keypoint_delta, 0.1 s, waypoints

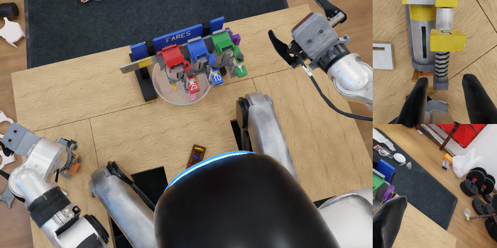R 199 473 313, -42 27 87, 68 -53 50, 85. L -286 676 78, -19 98 11, 44 -2 90, 37. Camera 942, 0 97 22, 100 0 0

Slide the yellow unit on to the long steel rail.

R501499500496504497500497503 L491506494497501497496497487
